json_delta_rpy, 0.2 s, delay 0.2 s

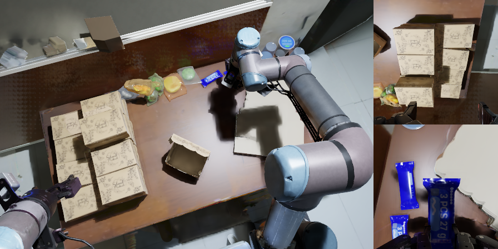R 657 -276 89, 1 0 -100, -98 -19 -1, 31. L 377 372 424, 48 1 -88, -2 100 0, 87. Camera 215 66 1146, 28 -9 -95, -30 -96 0

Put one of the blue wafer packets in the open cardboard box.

{"right": {"position": {"x": -10.8, "y": 3.8, "z": 32.9}}}
